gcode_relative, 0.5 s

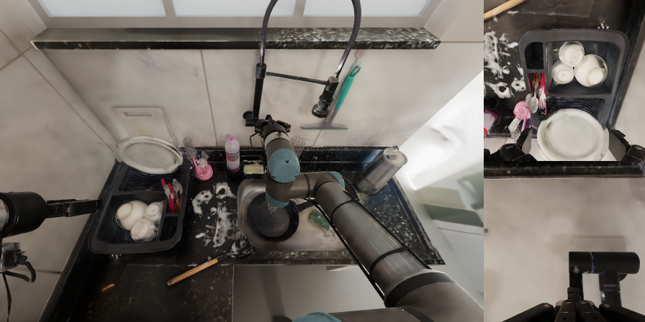R 737 -138 371, 94 0 -34, 0 100 0, 0. L 375 365 428, 48 -1 -87, -1 100 -2, 88. Camera 199 -33 866, 57 0 -82, 0 -100 0

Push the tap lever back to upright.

T1 G91 G1 X-0.3 Y0.2 Z-0.1
